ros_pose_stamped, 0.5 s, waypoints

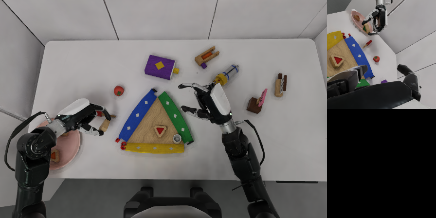R 405 -51 183, 19 94 -29, 66 10 74, 62, tips -14 111 173, -11 196 169, -14 119 104, -35 126 109, -55 129 107. L 347 217 101, -30 -55 -78, 93 -35 -11, 41, tips 3 118 176, 1 182 172, 10 120 106, 31 124 110, 49 127 105. Camera 150 -7 849, 32 2 -95, -2 -100 -3
right_pose: {position: {x: 0.4048, y: -0.0510, z: 0.1833}, orientation: {x: -0.342, y: -0.728, z: -0.577, w: 0.142}}
right_gripper: {position: 0.0616}
right_thumb: {thumb_x: -0.0138, thumb_y: 0.1112, thumb_z: 0.1729}
right_index: {index_x: -0.0113, index_y: 0.1955, index_z: 0.1690}
right_middle: {middle_x: -0.0137, middle_y: 0.1191, middle_z: 0.1042}
right_ring: {ring_x: -0.0347, ring_y: 0.1256, ring_z: 0.1091}
right_little: {little_x: -0.0546, little_y: 0.1293, little_z: 0.1065}
left_pose: {position: {x: 0.3468, y: 0.2167, z: 0.1011}, orientation: {x: 0.763, y: 0.553, z: -0.302, w: 0.144}}
left_gripper: {position: 0.0412}
left_thumb: {thumb_x: 0.0033, thumb_y: 0.1183, thumb_z: 0.1756}
left_index: {index_x: 0.0012, index_y: 0.1822, index_z: 0.1719}
left_middle: {middle_x: 0.0104, middle_y: 0.1204, middle_z: 0.1065}
left_ring: {ring_x: 0.0307, ring_y: 0.1238, ring_z: 0.1102}
left_little: {little_x: 0.0487, little_y: 0.1275, little_z: 0.1049}

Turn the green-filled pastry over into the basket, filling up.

right_pose: {position: {x: 0.4052, y: -0.0412, z: 0.1876}, orientation: {x: -0.322, y: -0.757, z: -0.556, w: 0.116}}
right_gripper: {position: 0.0563}
right_thumb: {thumb_x: -0.0137, thumb_y: 0.1121, thumb_z: 0.1729}
right_index: {index_x: -0.0111, index_y: 0.1945, index_z: 0.1691}
left_pose: {position: {x: 0.3729, y: 0.1584, z: 0.1237}, orientation: {x: 0.731, y: 0.476, z: -0.430, w: 0.233}}
left_gripper: {position: 0.0321}
left_thumb: {thumb_x: 0.0034, thumb_y: 0.1176, thumb_z: 0.1758}
left_index: {index_x: 0.0012, index_y: 0.1823, index_z: 0.1720}
